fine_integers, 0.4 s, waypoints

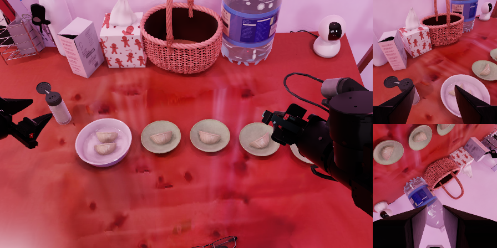R 357 -138 268, 80 36 -48, -2 82 58, 23. L 437 340 175, 79 -45 -42, -53 -84 -10, 59. Camera 8 -18 708, 60 6 -79, 6 -100 -3
35714,-13841,26809,3235,21240,6863,2261,43721,34013,17491,23594,-7587,15481,5881

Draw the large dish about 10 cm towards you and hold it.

41046,-92,21420,5935,24018,8495,2232,50507,39721,8063,21369,-8464,14683,5828
